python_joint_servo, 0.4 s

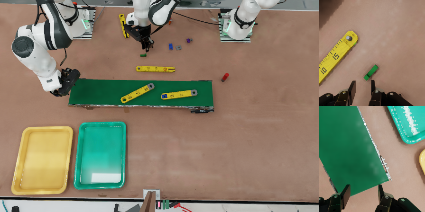R joints -50 1 62 -135 -3 136 -51, 490 -420 163, 0 1 -100, 90 -43 -1, 53. L joints -81 27 5 -116 20 144 -45, 180 -60 64, 24 0 -97, -72 -67 -18, 31. Camera 865 19 1036, -32 1 -95, -1 100 1
right.servo_j([-0.870, 0.018, 1.081, -2.352, -0.049, 2.366, -0.882])
right.gripper.move(0.053)
left.servo_j([-1.412, 0.463, 0.091, -2.021, 0.341, 2.511, -0.778])
left.gripper.move(0.031)

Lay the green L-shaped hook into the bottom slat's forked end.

left.servo_j([-1.248, 0.450, -0.045, -1.992, 0.226, 2.462, -0.279])
